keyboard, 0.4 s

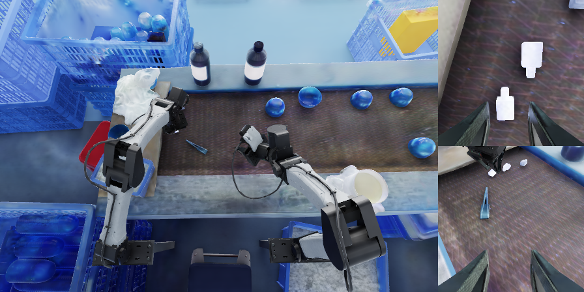R 69 783 317, -67 58 47, 58 0 82, 41. L -207 893 448, -10 97 21, 92 2 38, 39. Camera 918, -2 93 37, 100 2 0

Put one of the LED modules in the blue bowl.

L> x1
